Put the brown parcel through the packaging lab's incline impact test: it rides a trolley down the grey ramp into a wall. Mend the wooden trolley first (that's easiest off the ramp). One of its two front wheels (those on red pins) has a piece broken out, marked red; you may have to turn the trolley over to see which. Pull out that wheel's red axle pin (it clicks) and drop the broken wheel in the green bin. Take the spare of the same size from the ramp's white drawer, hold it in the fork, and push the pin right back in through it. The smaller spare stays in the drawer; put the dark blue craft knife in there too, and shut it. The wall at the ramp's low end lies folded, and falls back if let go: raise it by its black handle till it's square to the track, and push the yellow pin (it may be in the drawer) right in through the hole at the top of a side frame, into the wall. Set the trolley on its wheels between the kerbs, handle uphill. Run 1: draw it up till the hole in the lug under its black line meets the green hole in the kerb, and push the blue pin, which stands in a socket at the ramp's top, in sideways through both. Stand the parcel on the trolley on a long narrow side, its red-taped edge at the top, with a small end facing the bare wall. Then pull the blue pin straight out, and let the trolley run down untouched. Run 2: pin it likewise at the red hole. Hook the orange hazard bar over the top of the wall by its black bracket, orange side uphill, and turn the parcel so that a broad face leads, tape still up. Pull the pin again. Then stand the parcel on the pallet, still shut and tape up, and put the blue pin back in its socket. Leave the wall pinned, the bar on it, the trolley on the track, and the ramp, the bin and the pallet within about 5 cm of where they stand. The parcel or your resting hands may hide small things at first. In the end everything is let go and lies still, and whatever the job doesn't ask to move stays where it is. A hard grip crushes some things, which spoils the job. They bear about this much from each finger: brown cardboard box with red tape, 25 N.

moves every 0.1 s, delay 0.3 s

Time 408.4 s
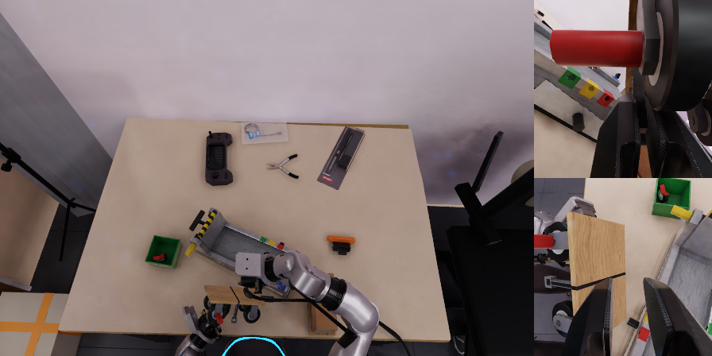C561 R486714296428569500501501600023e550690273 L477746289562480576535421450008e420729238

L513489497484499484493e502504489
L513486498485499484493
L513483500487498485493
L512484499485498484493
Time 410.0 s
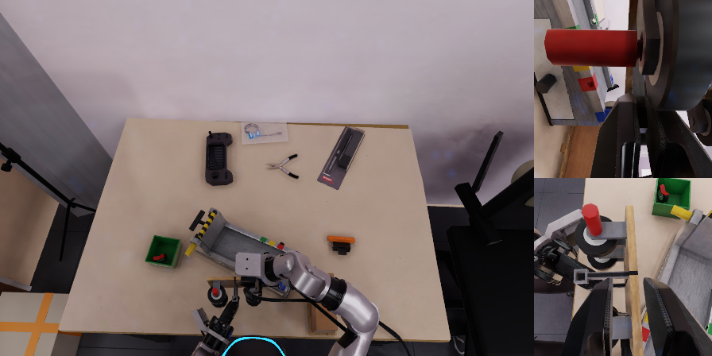C561 R486714296428569500501501600023e550690273 L483743290549504587504400502008e422733233

hold
hold
R493506501
R487510502501499499500
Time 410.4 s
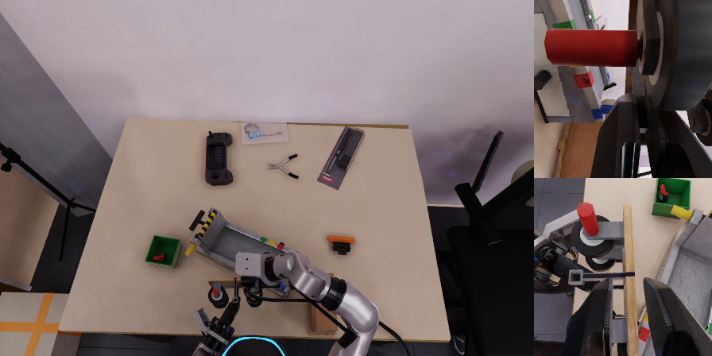C561 R486714296428569500501501600023e550690273 L483742290549503587503400501008e422733233

R485513502
R488511503
R493507503
R494506502
R495506501
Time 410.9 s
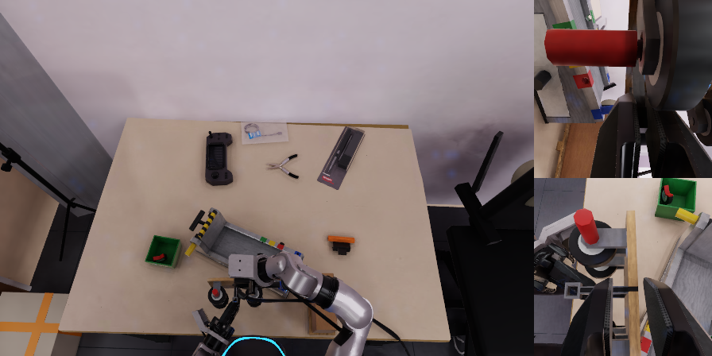C561 R481717296429570499499501600023e547691275 L483742290549503587503400501008e422733233

R494507501
R494506500
R495505500
R496504500
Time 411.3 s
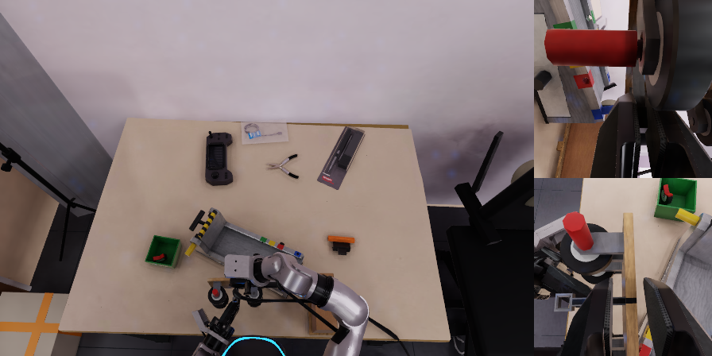C561 R479720296429570500500500600023e545693276 L483742290549503587503400501008e422733233

R496505500
R496504500
R497503501
R499501501500499500478
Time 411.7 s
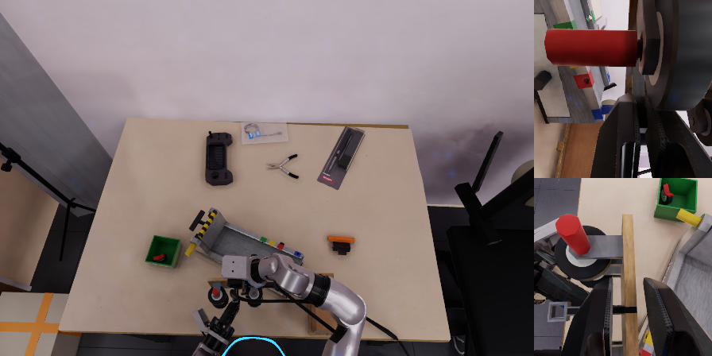C561 R478721297429571500500500600023e544694277 L483742290549503587503400501008e422733233

R500500501500499500478
R500500500500500500491
R500500499500500500494
R500500499500500500493
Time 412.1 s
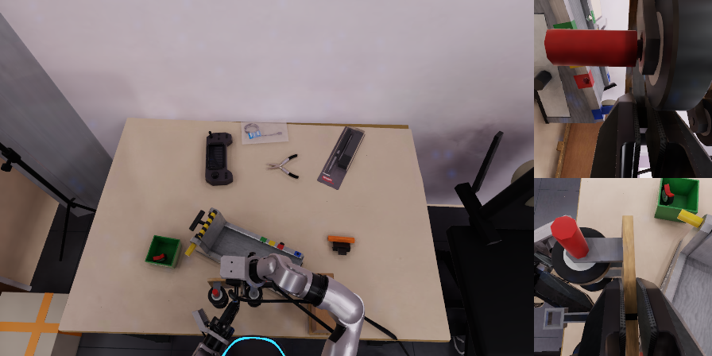C561 R477722297429571500500500600009e544694277 L483742290549503587503400501008e422733233

R500500500501500500493
R500500500
hold
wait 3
L499500500500500501517
